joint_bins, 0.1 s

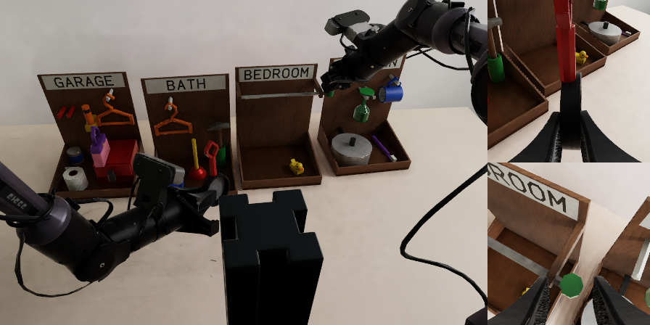R joints -10 114 -99 30 47 -48, 528 -242 213, 55 34 -77, 51 -86 -1, 32. L joints -42 104 -27 4 -56 -9, 311 26 125, 70 -65 -30, -64 -75 15, 12. Camera -132 -8 579, 76 -5 -65, -7 -100 0

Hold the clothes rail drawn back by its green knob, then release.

129 121 132 125 128 131 85 128 128 128 128 128 128 0
